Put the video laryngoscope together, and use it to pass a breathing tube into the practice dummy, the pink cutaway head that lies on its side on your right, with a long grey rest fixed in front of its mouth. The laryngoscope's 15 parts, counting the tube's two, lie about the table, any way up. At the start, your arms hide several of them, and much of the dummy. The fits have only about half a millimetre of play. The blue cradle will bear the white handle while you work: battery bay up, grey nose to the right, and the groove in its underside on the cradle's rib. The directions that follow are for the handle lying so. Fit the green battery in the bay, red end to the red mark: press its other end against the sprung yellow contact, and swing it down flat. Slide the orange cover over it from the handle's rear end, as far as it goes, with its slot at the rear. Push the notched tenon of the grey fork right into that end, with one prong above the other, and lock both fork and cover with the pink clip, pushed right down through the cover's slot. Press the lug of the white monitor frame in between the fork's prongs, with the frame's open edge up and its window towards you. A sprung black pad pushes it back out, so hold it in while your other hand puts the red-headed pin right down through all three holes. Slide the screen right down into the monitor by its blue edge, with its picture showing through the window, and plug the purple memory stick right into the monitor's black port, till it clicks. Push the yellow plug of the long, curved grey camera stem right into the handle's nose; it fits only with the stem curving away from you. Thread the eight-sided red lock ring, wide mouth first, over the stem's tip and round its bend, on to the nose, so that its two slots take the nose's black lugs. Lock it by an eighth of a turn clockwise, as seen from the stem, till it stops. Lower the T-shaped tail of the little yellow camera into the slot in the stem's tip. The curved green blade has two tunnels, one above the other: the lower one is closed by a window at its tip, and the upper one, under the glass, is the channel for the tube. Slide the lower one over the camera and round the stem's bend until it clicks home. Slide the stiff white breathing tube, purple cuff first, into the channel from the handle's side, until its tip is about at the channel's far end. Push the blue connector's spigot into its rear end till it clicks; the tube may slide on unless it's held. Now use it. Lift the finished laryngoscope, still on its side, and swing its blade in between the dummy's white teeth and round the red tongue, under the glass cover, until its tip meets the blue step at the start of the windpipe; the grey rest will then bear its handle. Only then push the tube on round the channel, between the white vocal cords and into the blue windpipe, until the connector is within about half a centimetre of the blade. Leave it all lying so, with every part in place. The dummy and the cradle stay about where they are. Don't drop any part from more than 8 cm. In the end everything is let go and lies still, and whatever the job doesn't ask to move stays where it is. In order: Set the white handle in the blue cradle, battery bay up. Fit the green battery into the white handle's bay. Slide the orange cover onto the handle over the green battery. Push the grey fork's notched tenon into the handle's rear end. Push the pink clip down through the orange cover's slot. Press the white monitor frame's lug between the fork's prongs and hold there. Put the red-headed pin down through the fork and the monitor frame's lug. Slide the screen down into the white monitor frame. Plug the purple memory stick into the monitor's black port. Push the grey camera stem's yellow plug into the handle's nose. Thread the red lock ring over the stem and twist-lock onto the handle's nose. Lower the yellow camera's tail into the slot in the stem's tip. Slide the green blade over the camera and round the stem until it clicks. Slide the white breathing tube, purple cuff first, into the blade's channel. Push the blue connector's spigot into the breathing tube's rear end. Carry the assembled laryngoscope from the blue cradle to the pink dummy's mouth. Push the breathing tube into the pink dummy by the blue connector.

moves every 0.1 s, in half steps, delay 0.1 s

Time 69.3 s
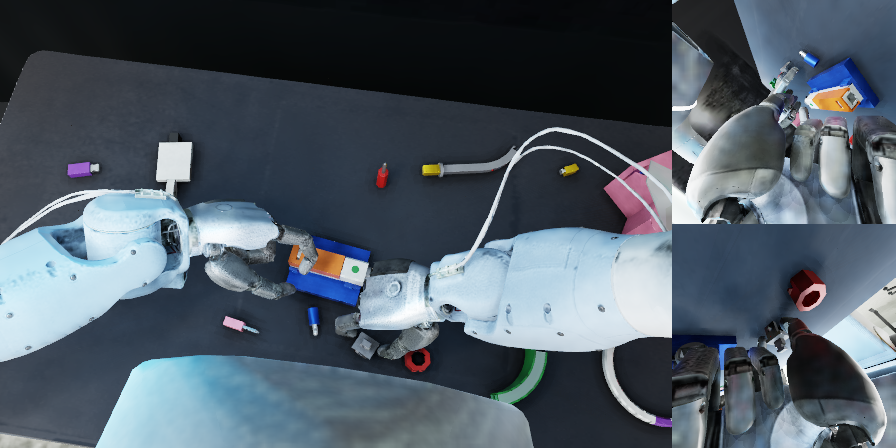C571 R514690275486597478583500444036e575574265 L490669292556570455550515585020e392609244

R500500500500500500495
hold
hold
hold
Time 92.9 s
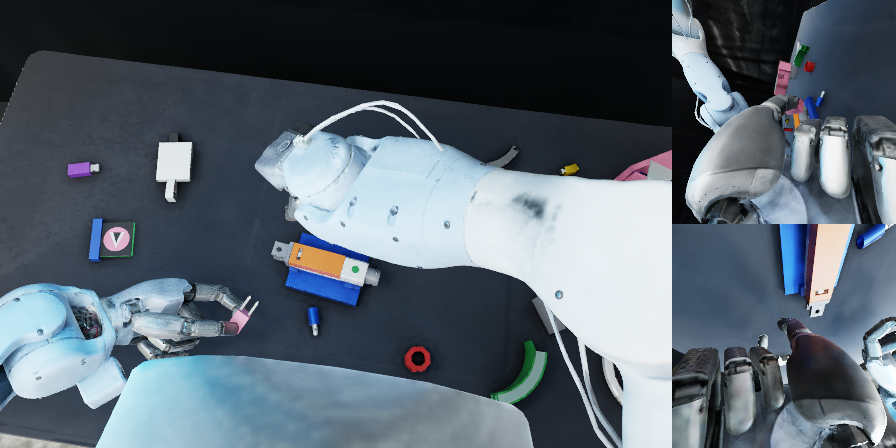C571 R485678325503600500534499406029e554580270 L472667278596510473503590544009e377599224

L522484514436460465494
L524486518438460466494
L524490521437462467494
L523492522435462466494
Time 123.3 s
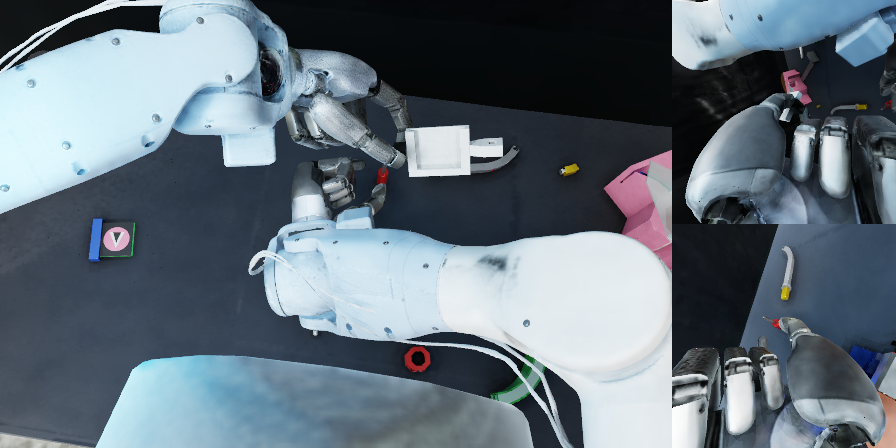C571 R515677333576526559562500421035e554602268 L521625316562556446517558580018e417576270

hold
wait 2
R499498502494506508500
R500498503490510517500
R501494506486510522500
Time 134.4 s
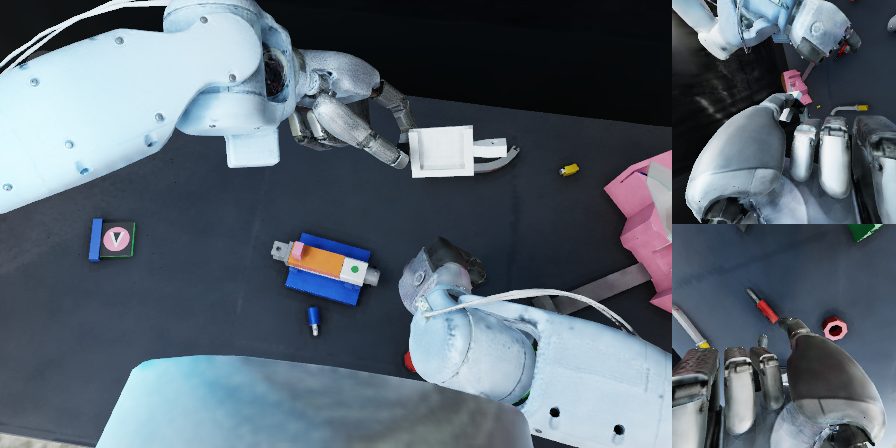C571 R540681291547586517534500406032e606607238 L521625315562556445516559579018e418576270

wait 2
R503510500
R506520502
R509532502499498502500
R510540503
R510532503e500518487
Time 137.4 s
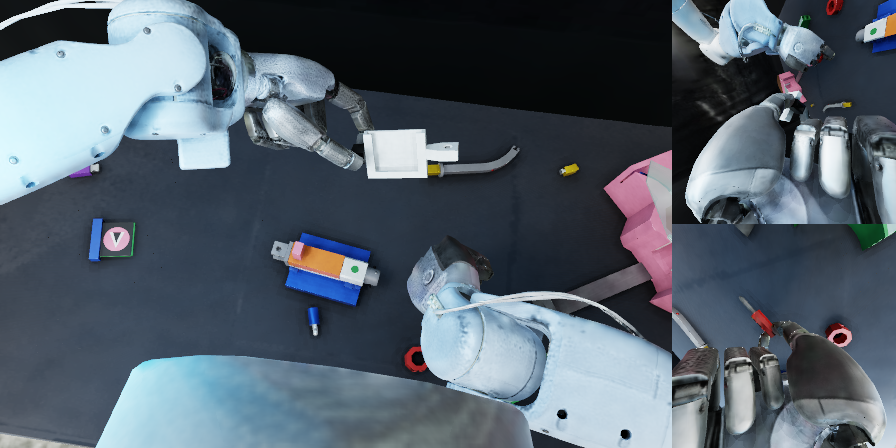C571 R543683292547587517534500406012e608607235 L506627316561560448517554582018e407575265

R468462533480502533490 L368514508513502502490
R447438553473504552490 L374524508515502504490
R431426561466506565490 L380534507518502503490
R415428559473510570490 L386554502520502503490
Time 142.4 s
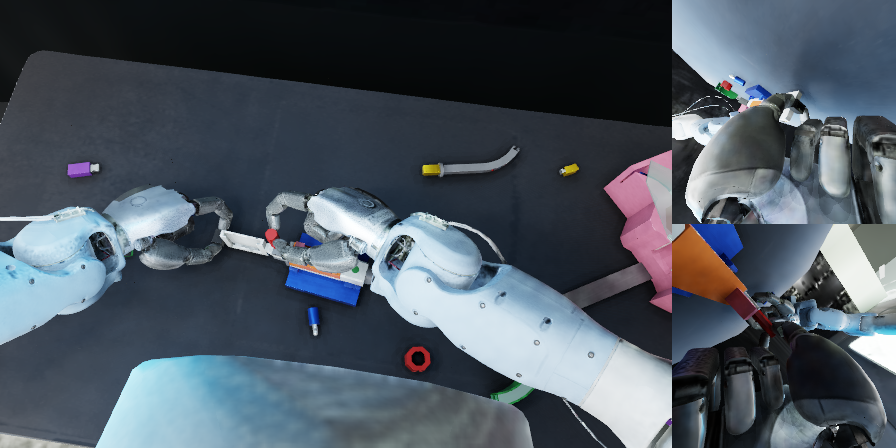C571 R482667306418556489512498401012e590626240 L461685311554584493518497598018e389595247

R501508498499500502490
R500506500
hold
hold
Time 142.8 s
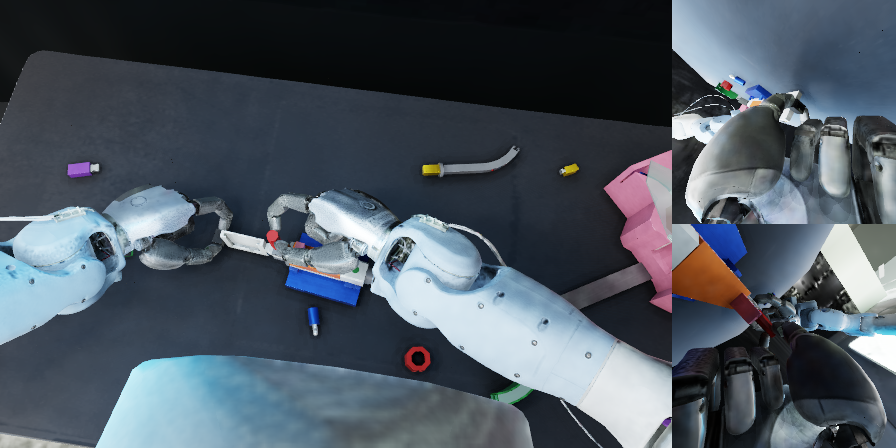C571 R483668306417555489512498401012e590627240 L461685310554584493518497598018e389595247

hold
R500506497
R501512498
R501516498
R500516500500502500490
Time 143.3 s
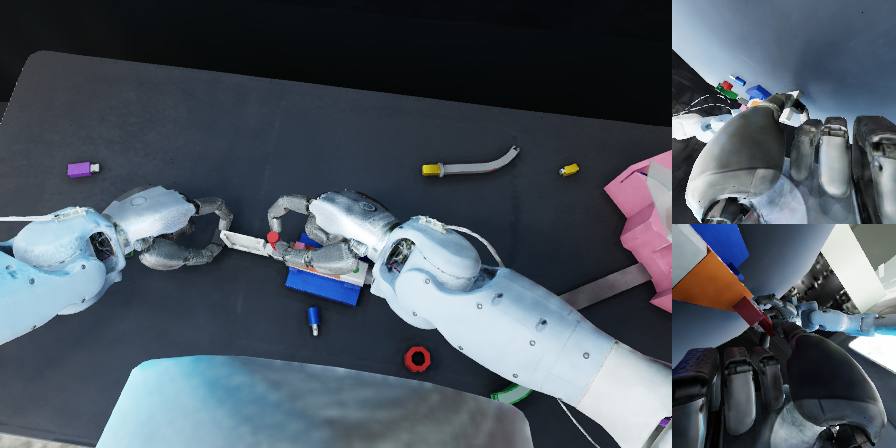C571 R483670306417555489512498401012e589627239 L461685310553584493518497598018e389595247

R500516500
R500516500
R501510498
hold
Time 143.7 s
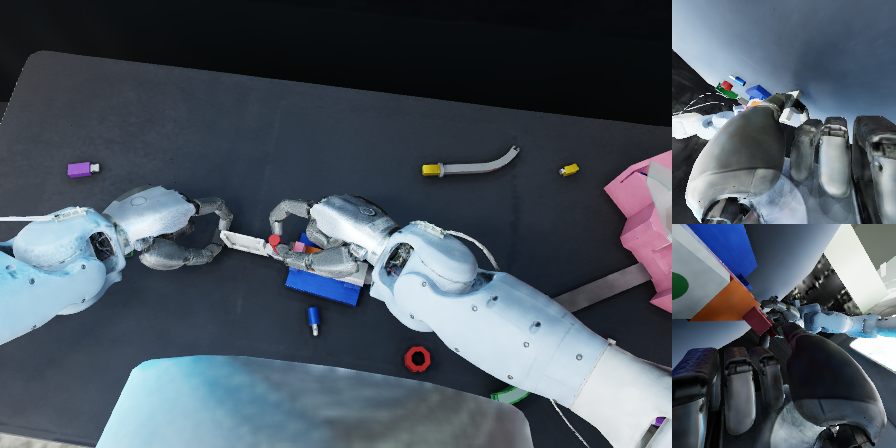C571 R483673306417555490511498401012e589628239 L461685310553584493518497598018e389595247

hold
hold
R498502499500500500516
R498500499500500500516
R500500500500500500514
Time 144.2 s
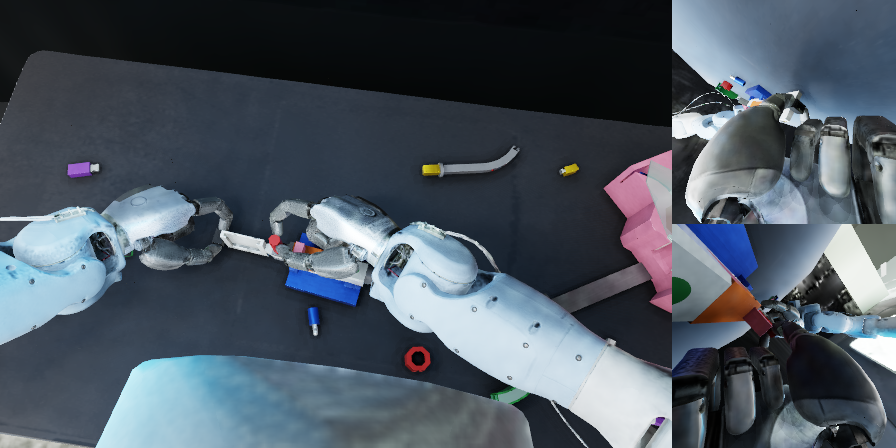C571 R483673306417555490510498401012e589628239 L461685310553584493518497598018e389595247

hold
hold
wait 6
L500500500500500500517
L500500500500500500517
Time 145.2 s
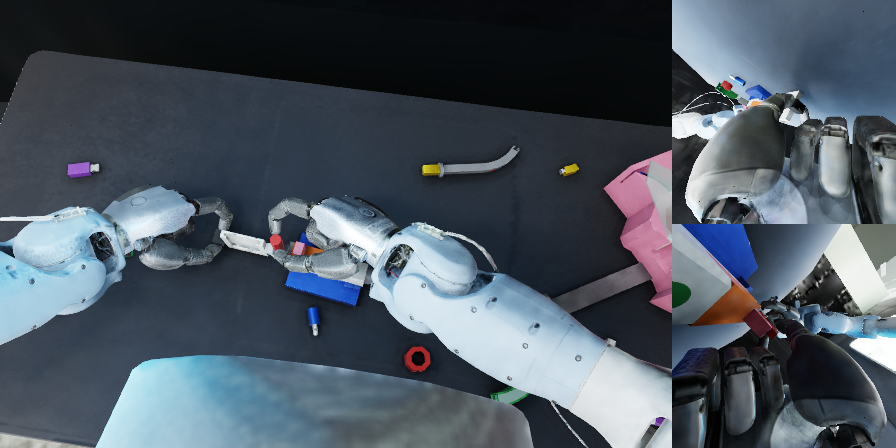C571 R483673306417555490511498401024e588629239 L461685310553584493518497598018e389595247

L500500500500500500515
hold
hold
hold
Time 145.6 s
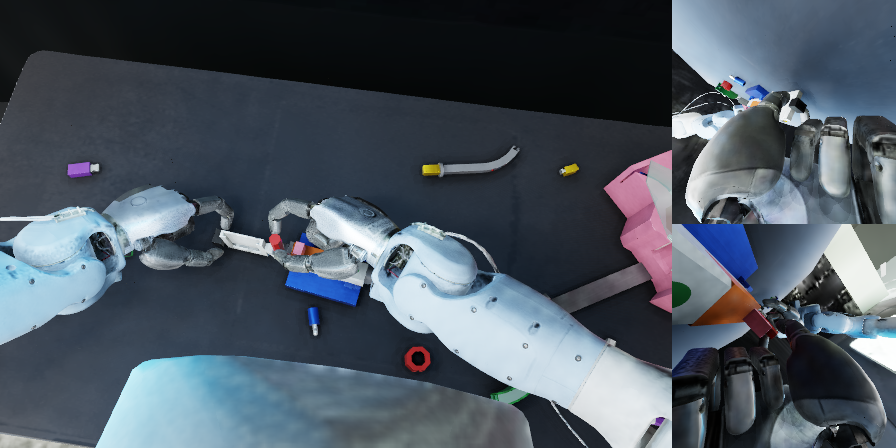C571 R483673306417555490511498401024e589628239 L461685310553584493518497598030e389595247

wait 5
R507490500
R514478501
R520470503 L496484499
R520466503 L490470500
R516474502 L479454504
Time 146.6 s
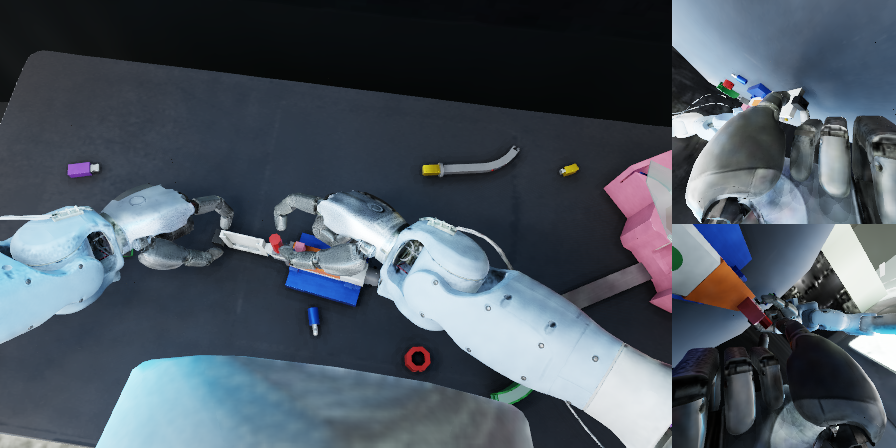C571 R486668306417555490511498401024e592626238 L460683310554584492518497598030e388594246

R512482501 L472444504500500503500
R504490501 L439464504500494513500
L412490504500488520500
L393504502499484524523
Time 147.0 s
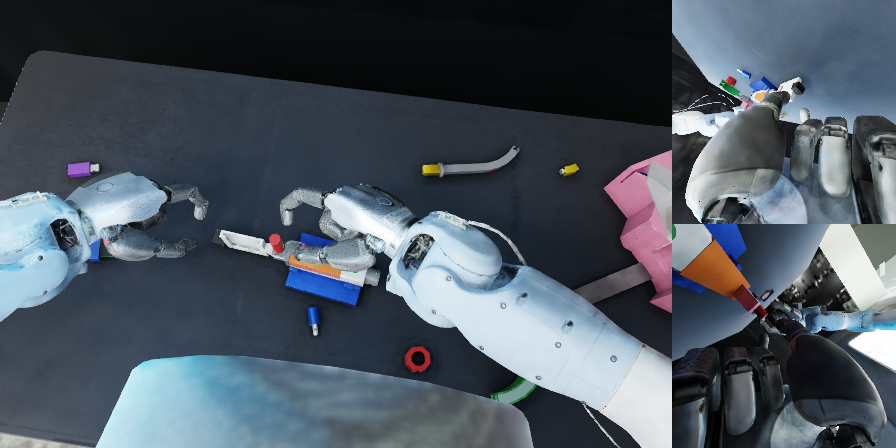C571 R487665306417555490511498401024e594625238 L451675311549587494516498599030e383588240

L388508503501484526523
L386512502502484527540
L386512502501482528531
L399510501499484524515
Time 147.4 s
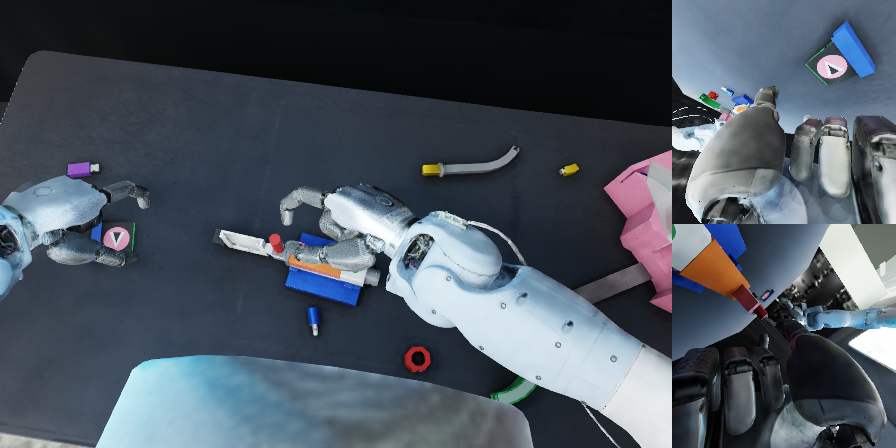C571 R487665306417555490511498401024e594625238 L428677311531595499504500600072e378585232

L412508501500486520500
L434506501501490516500
L452504501500494513500
L474502501501496506500
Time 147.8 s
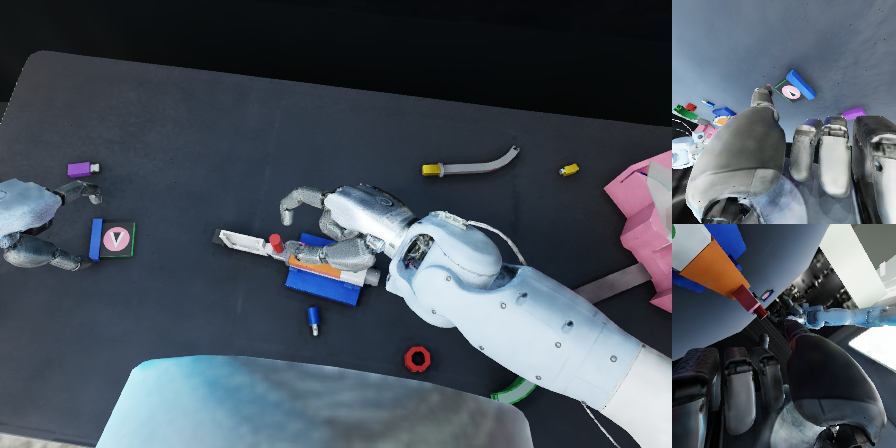C571 R487665306417555490511498401024e594625238 L413678311519598501496500600080e376583228

L493502500
hold
hold
hold
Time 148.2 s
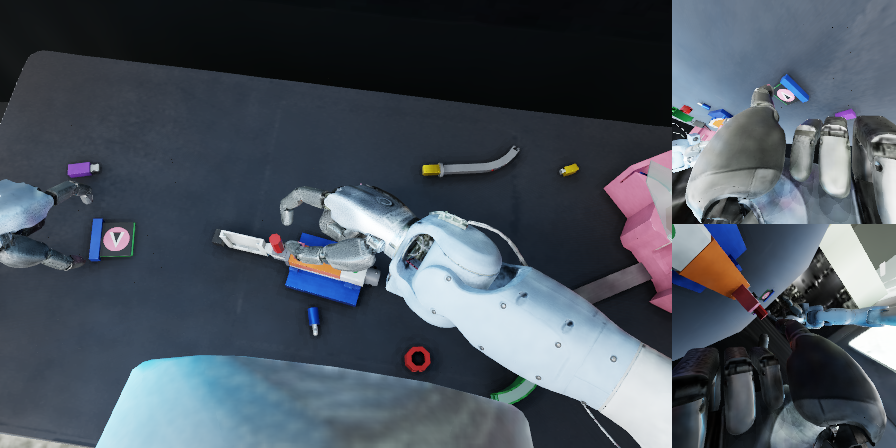C571 R487665306417555490511498401024e594625238 L410679311517599501495500600080e376584227

L499512502
L502522501
L503536500
L504544501498502499500
L506538499
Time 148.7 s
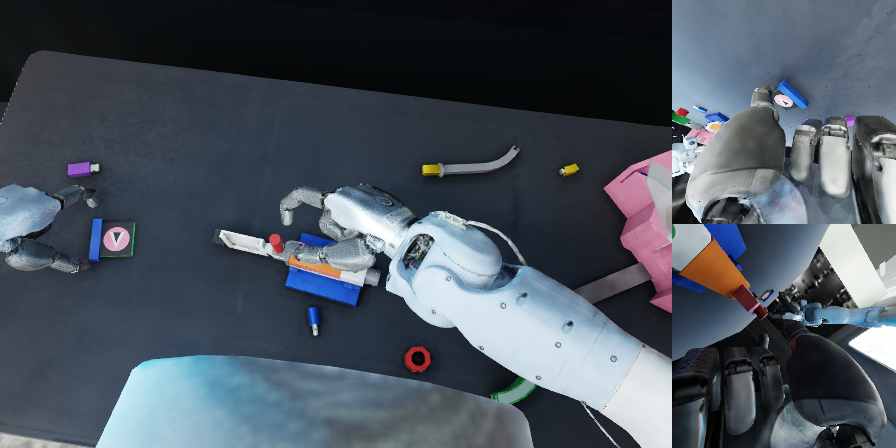C571 R487665306417555490511498401024e594625238 L410684311517599501494500600080e377585230

L506528499
L500514500500500500484
L500504500500500500484
L500500500500500500494
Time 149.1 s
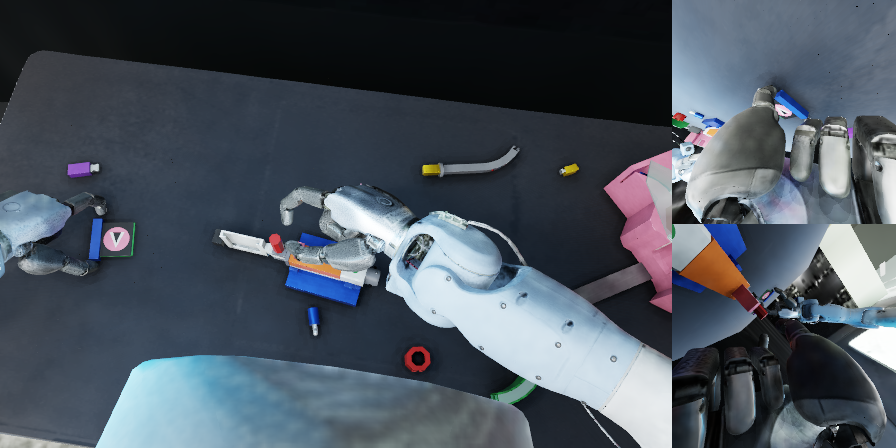C571 R487665306417555490511498401024e594625238 L410689311517599501495500600074e379587233

hold
hold
hold
hold
L500500500500500500460
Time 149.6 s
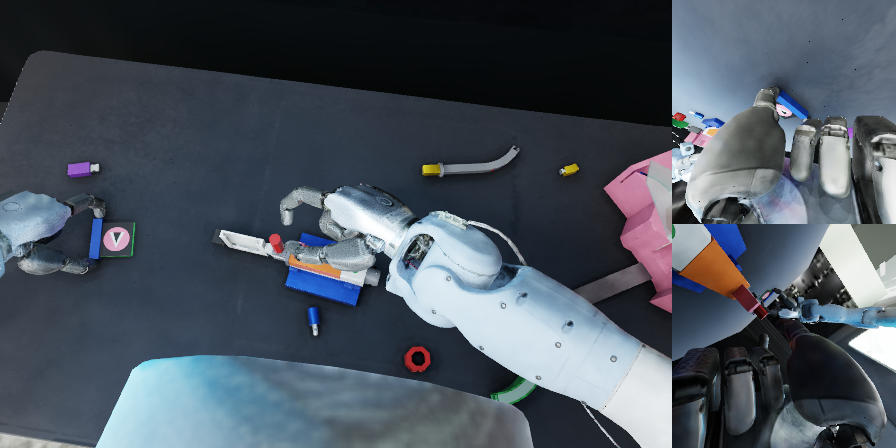C571 R487665306417555490511498401024e594625238 L410689311517599501495500600065e379587233

L500500500500500500460
L500500500500500500460
L500500500500500500460
L500500500500500500460
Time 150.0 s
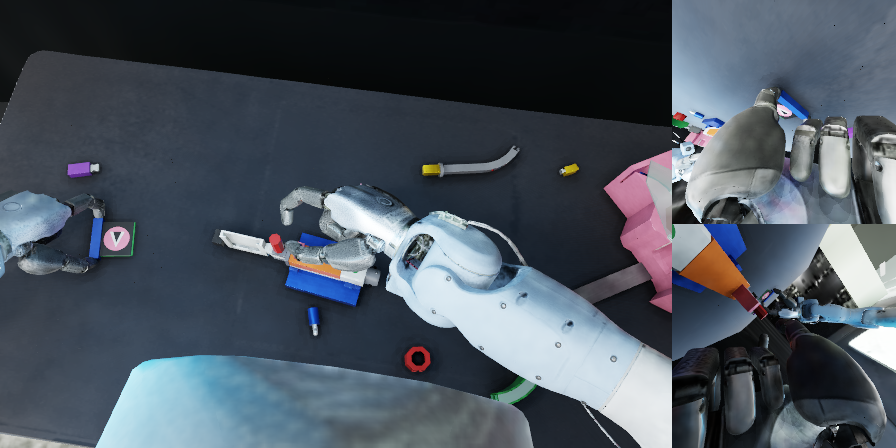C571 R487665306417555490511498401024e594625238 L411689311517598501495500600061e379587233

L500490500
L500478500
L499470502
L499466502
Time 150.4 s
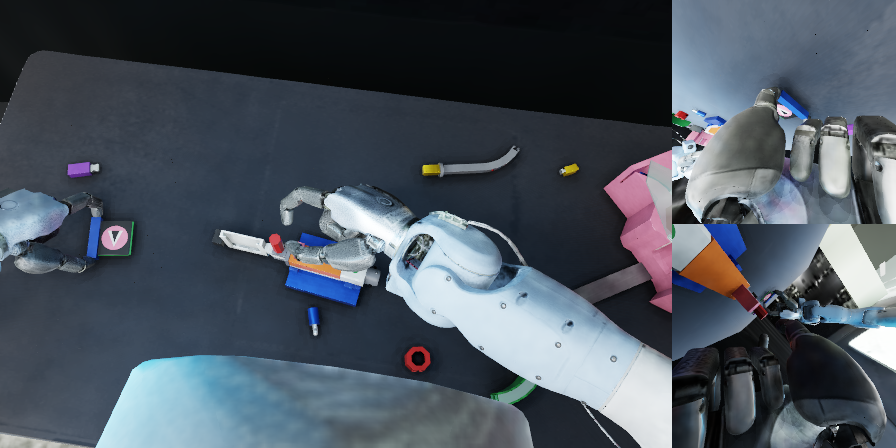C571 R487665306417555490511498401024e594625238 L411686311517599500495500600061e378586232

L499472502
L499480502
L500490500
hold
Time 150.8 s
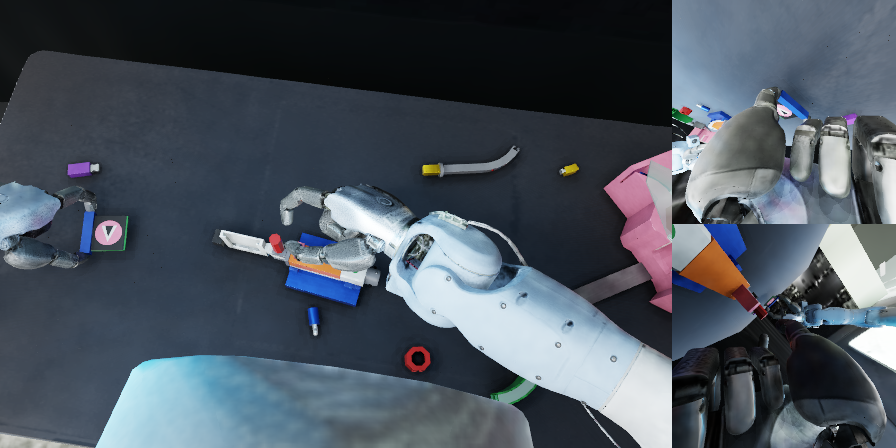C571 R487665306417555490511498401024e594625238 L410682311517599500495500600061e377584229

hold
hold
R531494496502496491500
R560486493504492481500
R584482495506488475500 L518486516500506500490
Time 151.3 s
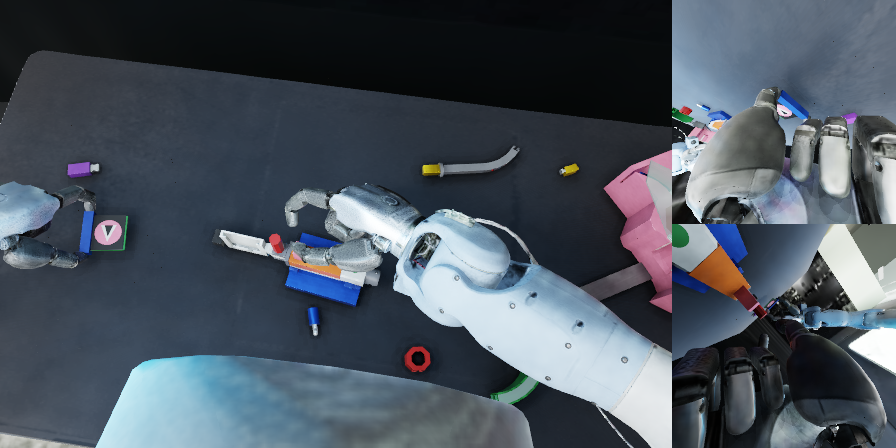C571 R491664306420559489513498401024e597622237 L410681311517599501495500600061e377584230

R593480493509486472500 L535472534500512500490
R576484495507490478500 L569470545502514501490
R554488495505494484500 L595476547502516501490
R525494496502496491500 L613488540500516500490
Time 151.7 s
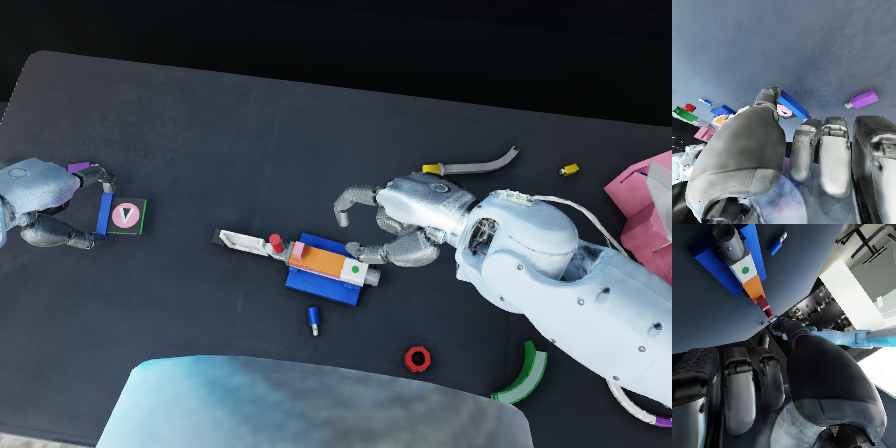C571 R508660304432572486521500402024e606613234 L421676318516599500503500600061e380584235

R508498499 L615500534500514500490
L618506529500514500490
L621506529499514502490
L622508527499514502490
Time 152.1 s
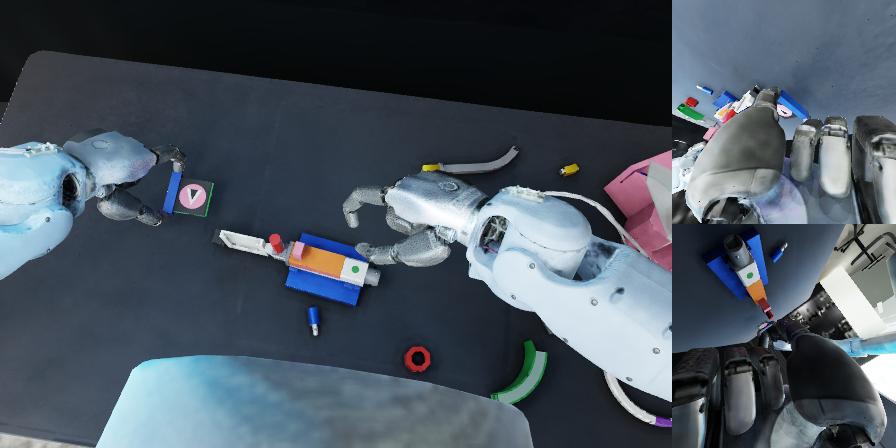C571 R510659304434574485522500402024e607611233 L445676326516599498513500599061e389585249

L621510526500512500490
L620516520498510499490
L621520516498510499490
L620524513500510500490
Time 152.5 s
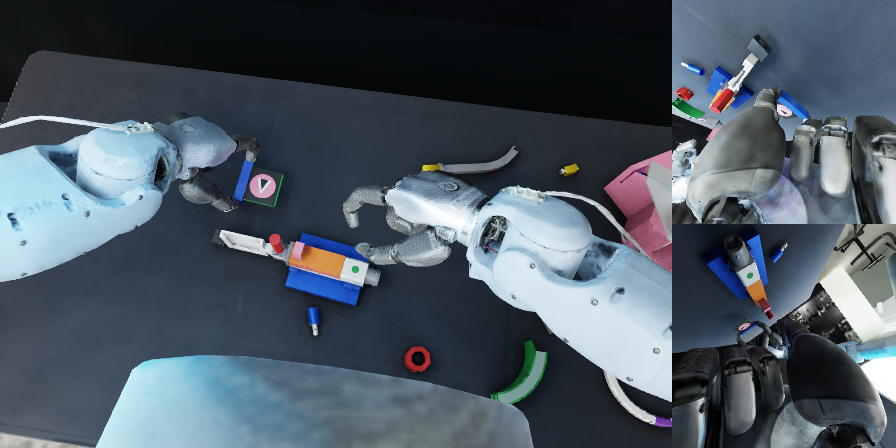C571 R510659304434574485522500402024e607611233 L470678331516599496521500598061e403589262

L623526510500510500490
L611526509500508500490
L598522506500506500490
L572516504500506500490
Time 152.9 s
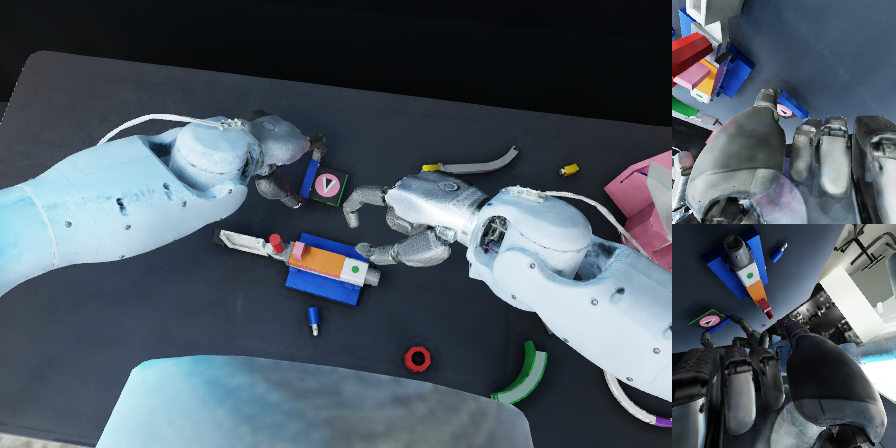C571 R510659304434574485522500402024e607611233 L493683334515599496527500596061e420595269

L553512503
L524506501
L508502499
hold
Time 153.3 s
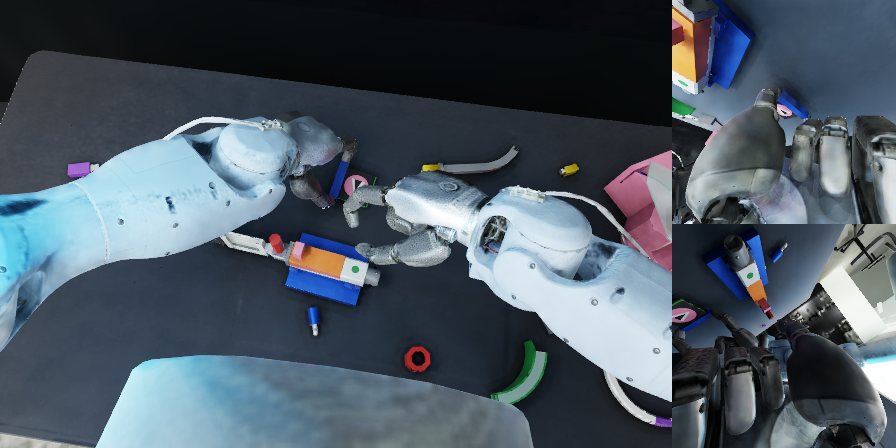C571 R510659304434574485522500402024e607611233 L502685334515599496529500596061e428597271

hold
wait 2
L501508498
L501514498
L503518500
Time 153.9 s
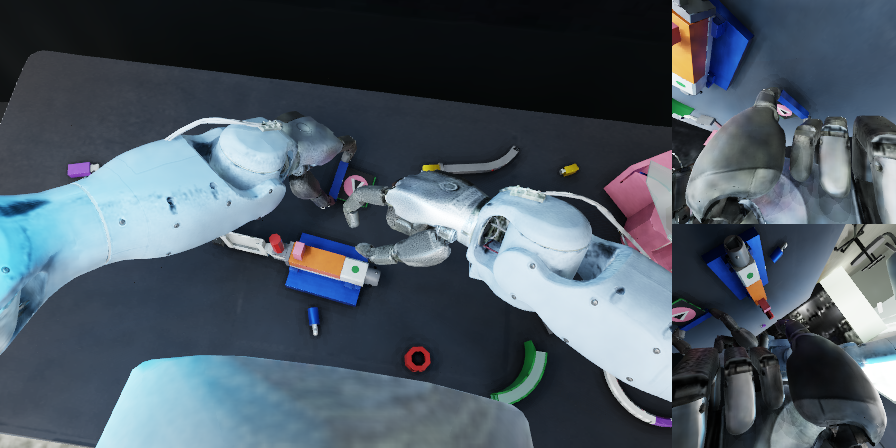C571 R510659304434574485522500402024e607611233 L502686334515599495529500596061e428598271

L503518500
L501510498
hold
hold
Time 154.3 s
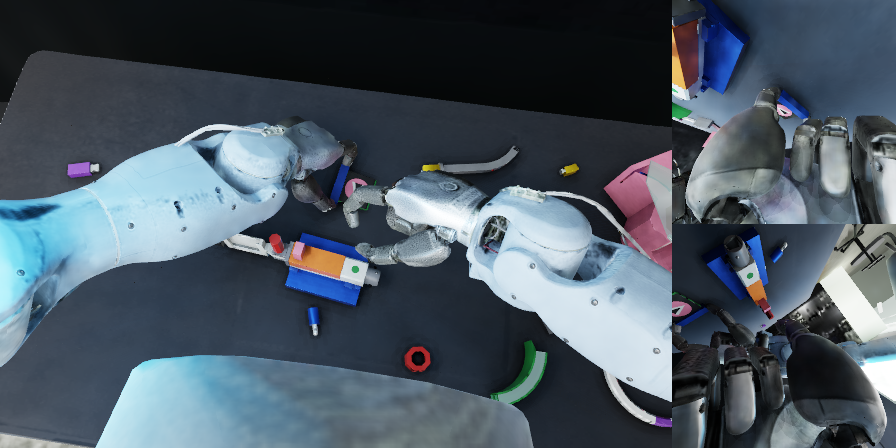C571 R510659304434574485522500402024e607611233 L502689334515599495529500596061e430600271

hold
L500500500498500499516
L500500500498500499516
L500500500500500500516
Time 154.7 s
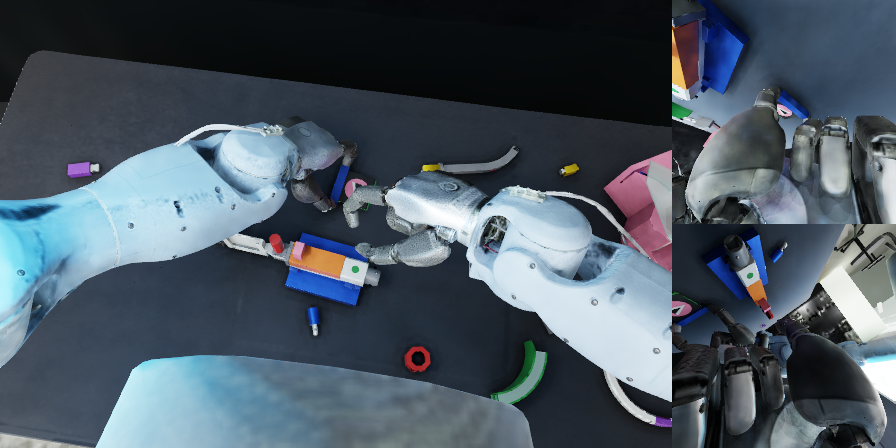C571 R510659304434574485522500402024e607611233 L502689334516599495529500596066e430600271

hold
hold
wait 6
L499486502
L497472500
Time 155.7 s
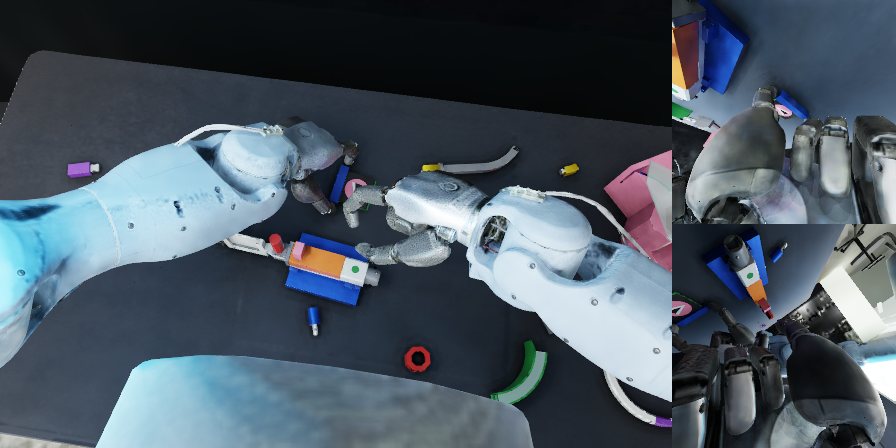C571 R510659304434574485522500402024e607611233 L502689334516599495529500596073e430600271

L490458503
L482448504
R498518526500514490500 L450456510
R497536550500526483500 L422468511
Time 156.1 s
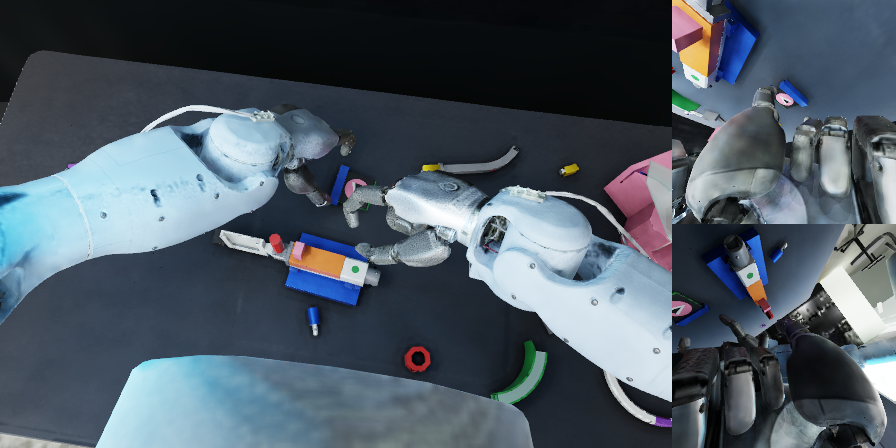C571 R510660305435575486520499402024e606612234 L499680335516599495529500596073e424594271

R495554576500538473540 L414478511
R494570598498548463540 L423480509
R489564592498544466539 L444486508
R489556577500538470522 L461488506
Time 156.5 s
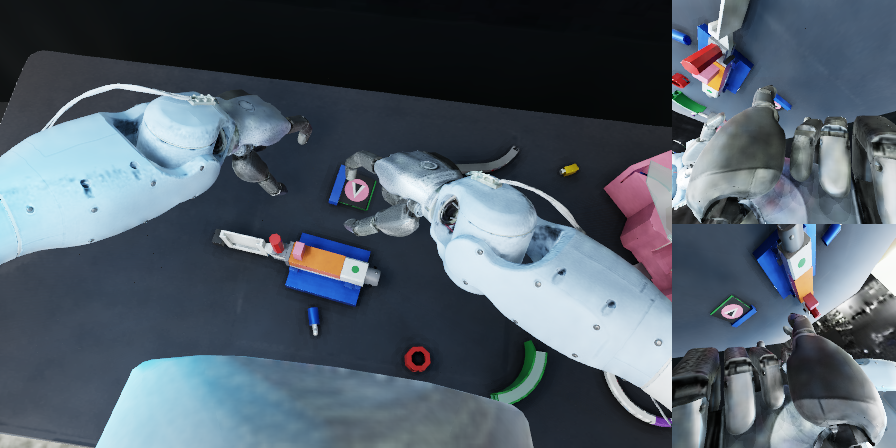C571 R510673322452588503489497401066e597616242 L483675337515599495529500596073e414589268

R492542557500528477511 L482494501
R491528541500520487500 L494498501
R496514522500510493500
R496502505e494494508
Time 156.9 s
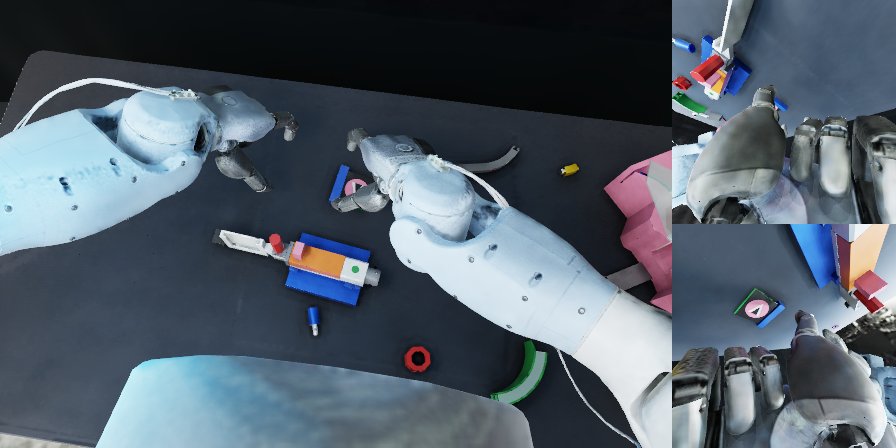C571 R509681333466594510471500404081e586620249 L480674337515599495529500596073e412588267

hold
hold
hold
hold
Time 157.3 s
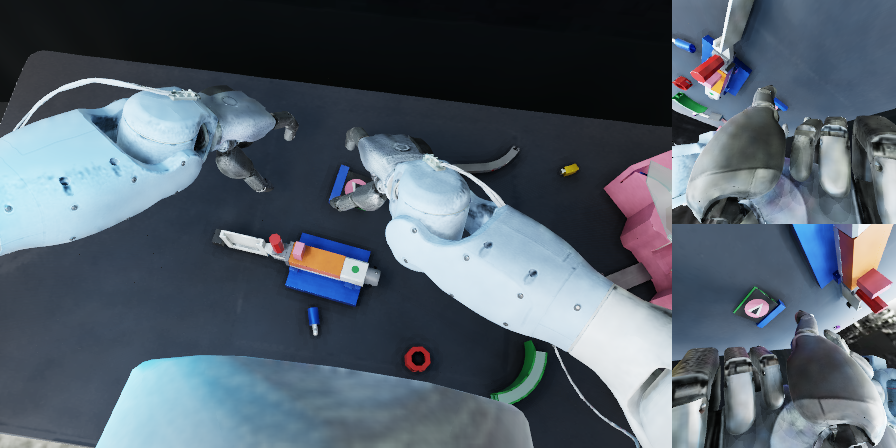C571 R509681333467594510470500404081e585619250 L480674337516599495529500596073e412588267

R497510500
R496522502
R492536501
R490544503
R492536501
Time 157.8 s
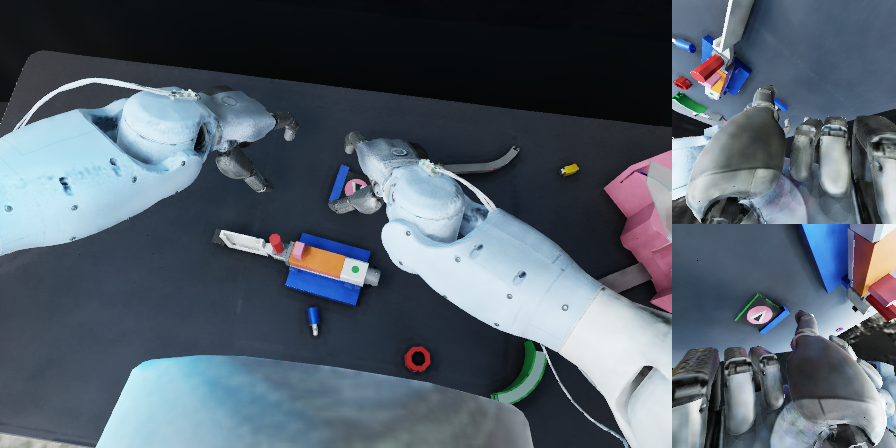C571 R508686334467594511470500405081e583621250 L480674337516599495529500596073e412588267

R493524500
R494512501500500500483
R497504500500500500483
R498500499500500500492
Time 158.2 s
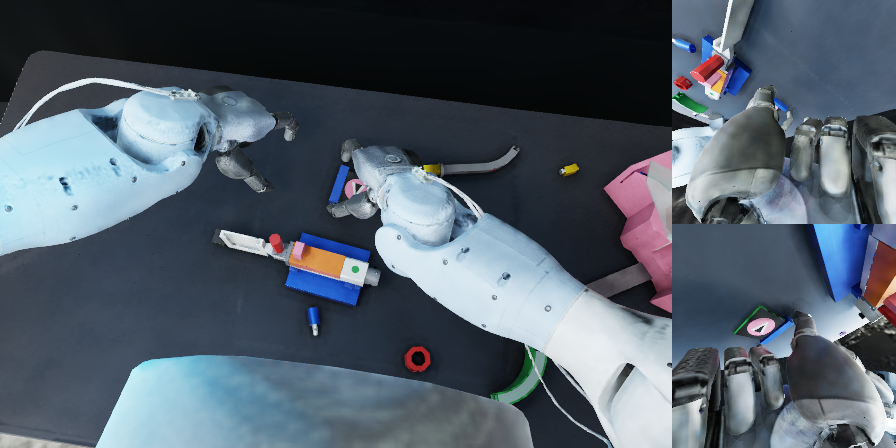C571 R507691334467594510470500405070e580623250 L480674337516599495529500596073e412588267

hold
hold
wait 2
R500500500500500500460
R500500500500500500460
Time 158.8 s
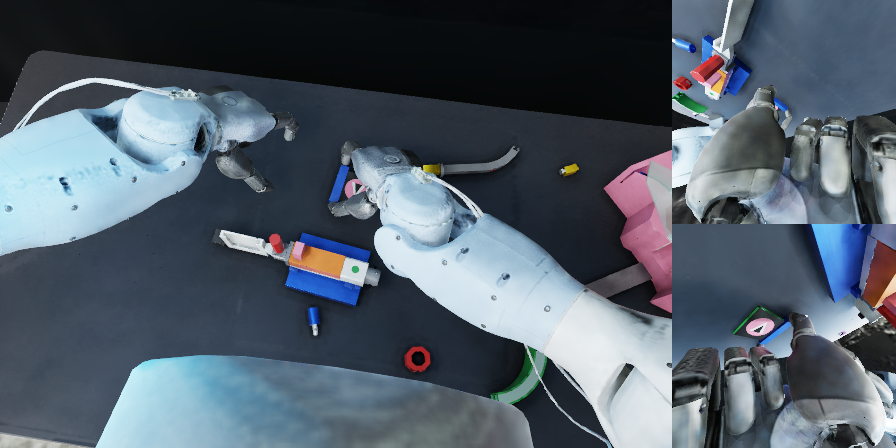C571 R507691334467594510470500405063e580623250 L480674337516599495529500596073e412588267

R500500500500500500460
R500500500500500500460
R500500500500500500460
R500490500
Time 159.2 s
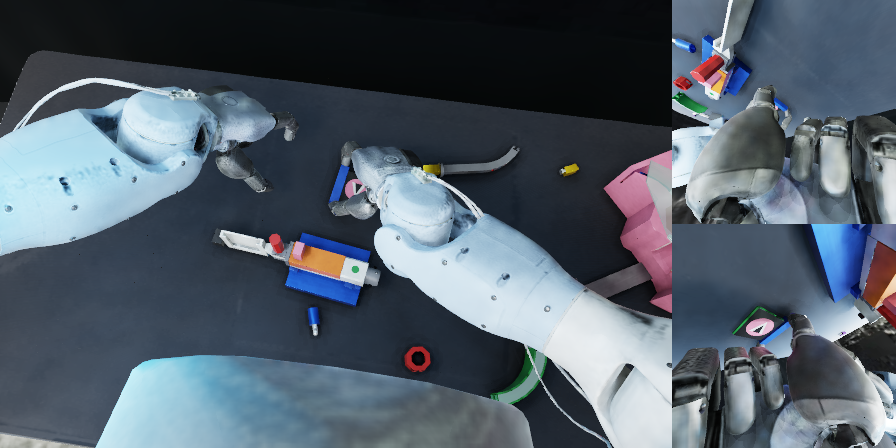C571 R507691334467594510470500405062e580623250 L480674337516599495529500596073e412588267

R500480500
R502470501
R502466501
R502474501
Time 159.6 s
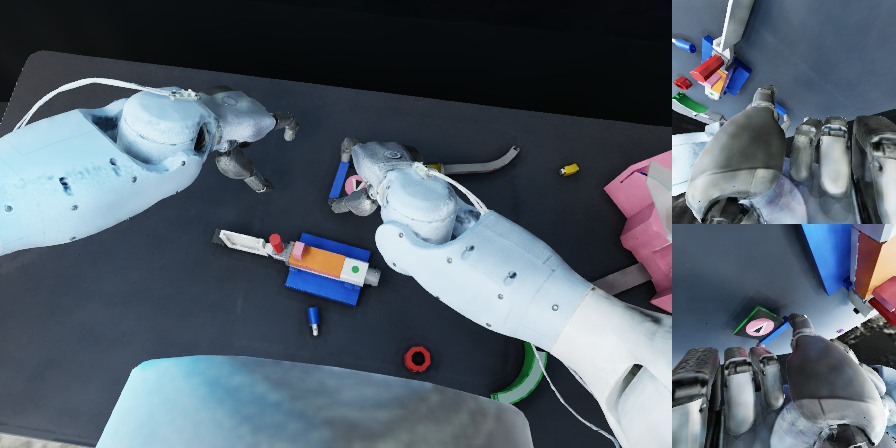C571 R507686334467594510470500405061e582621251 L480674337516599495529500596073e412588267

R500482500
R500490500
hold
hold
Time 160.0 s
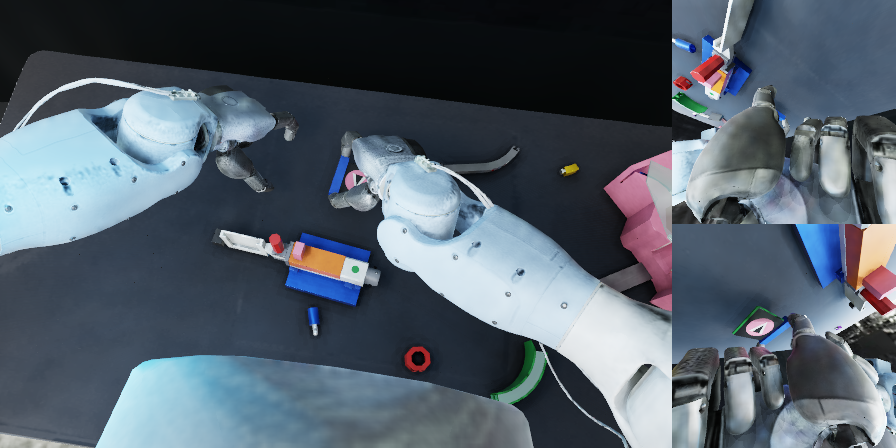C571 R507683334467594510470500405061e584620250 L480674337516599495529500596073e412588267

hold
R518484483508500503490
R536466465515500506490
R564450445524502511490 L514492491492490494500
R576436432532502514490 L530484480481480488500
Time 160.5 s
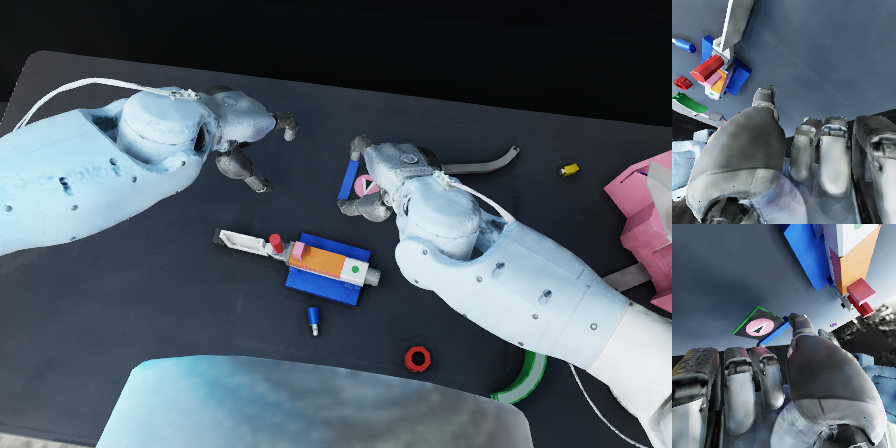C571 R510679330465592515470505405061e589619247 L480674337516599495529500596073e412588267

R583434427534504515490 L548476469472470481500
R581432426532504514490 L562470461465462476500
R572440434528502513490 L564468458462460474493
R563448443526500512490 L564468458462460474493
